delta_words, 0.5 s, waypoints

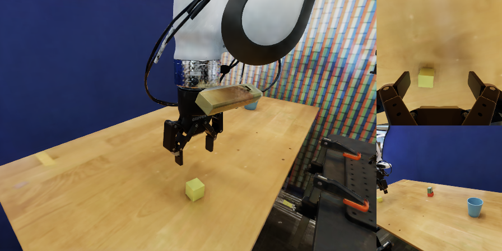R 23 255 372, 3 100 -3, 78 0 62, 88. Camera 327, 1 42 91, 100 -3 0

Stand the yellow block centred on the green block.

R right 3 down 19 near 44 tipaway 1 cw 4 tipleft 1 open 1
